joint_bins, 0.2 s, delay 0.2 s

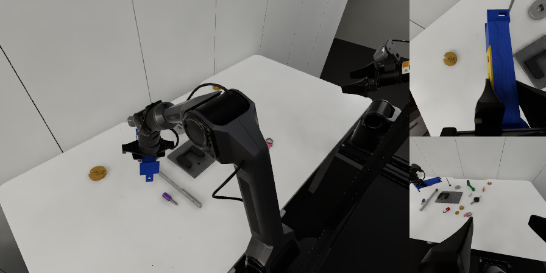R joints 7 0 -27 1 63 0, 109 -280 276, 85 12 -52, 13 -99 -2, 100. L joints -4 115 -74 -2 32 29, 451 273 109, 38 -1 -92, -48 -86 -19, 40. Camera -30 517 686, 50 -52 -69, -72 -69 0

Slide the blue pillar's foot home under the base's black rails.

128 128 128 128 128 128 255 122 121 142 141 107 135 0
